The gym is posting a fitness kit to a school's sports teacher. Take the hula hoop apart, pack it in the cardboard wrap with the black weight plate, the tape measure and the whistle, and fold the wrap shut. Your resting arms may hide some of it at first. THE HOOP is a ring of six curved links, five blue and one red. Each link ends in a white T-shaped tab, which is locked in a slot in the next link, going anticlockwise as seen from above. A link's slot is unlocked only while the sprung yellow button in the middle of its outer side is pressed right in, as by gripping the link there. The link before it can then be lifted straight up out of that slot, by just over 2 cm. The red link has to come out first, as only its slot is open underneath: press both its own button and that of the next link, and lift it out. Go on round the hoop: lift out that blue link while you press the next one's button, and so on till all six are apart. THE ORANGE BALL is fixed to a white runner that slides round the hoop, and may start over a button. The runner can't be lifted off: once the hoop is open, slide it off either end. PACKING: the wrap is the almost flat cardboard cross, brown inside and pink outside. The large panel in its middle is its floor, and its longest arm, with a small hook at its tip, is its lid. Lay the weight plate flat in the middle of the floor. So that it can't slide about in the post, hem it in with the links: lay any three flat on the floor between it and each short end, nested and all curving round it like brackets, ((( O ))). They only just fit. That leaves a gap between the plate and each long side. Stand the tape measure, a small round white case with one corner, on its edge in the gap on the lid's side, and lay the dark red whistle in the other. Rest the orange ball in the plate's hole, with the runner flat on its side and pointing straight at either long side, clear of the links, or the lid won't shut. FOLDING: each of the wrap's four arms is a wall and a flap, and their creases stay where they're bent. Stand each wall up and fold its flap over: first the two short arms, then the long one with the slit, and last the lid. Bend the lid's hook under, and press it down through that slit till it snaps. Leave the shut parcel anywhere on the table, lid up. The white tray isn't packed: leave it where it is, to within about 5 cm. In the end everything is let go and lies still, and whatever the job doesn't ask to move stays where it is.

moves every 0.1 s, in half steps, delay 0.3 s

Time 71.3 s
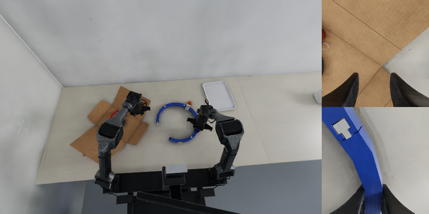C560 R560764350492599486590501456018 L461747372497600506600502510038

L551512483504478502500
L558514478506478502500
L570516471506474500500
L552514479504482500500
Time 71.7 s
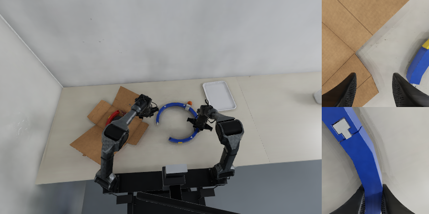C560 R560764350492599486590501456018 L475748368496600508596502527043

R498498496500504500490 L552518477504482500506
R496494494500506500490 L556520472506480500506
R497492492500510500490 L566520466506476500500
R487492481500524500490 L571520461506478500500
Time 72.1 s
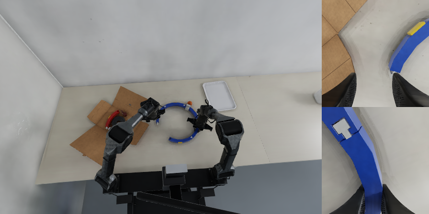C560 R560764350492599486590501456018 L485748363495599509592501538045

R478494470500536500490 L565522460506478500500
R468494464498546500490 L540518477506486500500
R464492463498550502490 L519514493506492500500
R460492465498554502490 L504512504
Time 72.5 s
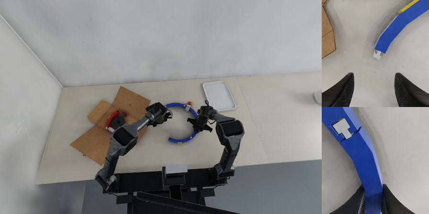C560 R559764349491599487587502450018 L496750356494599510587500549049

R458494467498554502490 L497512508
R456492471498556502490 L496512506
R454492475500556502490 L496512506
R451492481500558502490 L496512504
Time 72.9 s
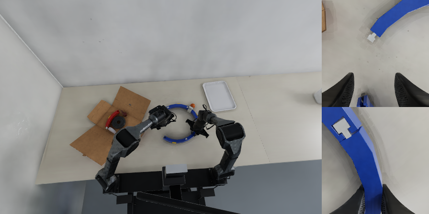C560 R553764343488599490572502430018 L500751354495599512584498554049

R449492484500558502490 L496510500
R447492488498558502490 L498506498
R446492494498556502490
R462492497500540502490
